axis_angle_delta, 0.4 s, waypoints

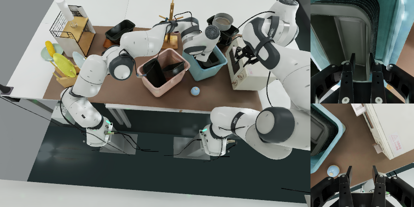R 337 -478 274, 0 0 -100, -42 -91 0, 44. L 471 -283 175, 42 -14 -90, -39 87 -32, 30. Camera -272 -10 951, 41 3 -91, 8 -100 1

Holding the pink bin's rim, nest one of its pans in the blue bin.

right position: 0.1 0.0 0.1; rotation: -0.12 -0.99 -0.08 0.1; gripper: 4.4
left position: -4.8 3.8 8.0; rotation: -0.14 0.40 0.91 11.9; gripper: 3.0
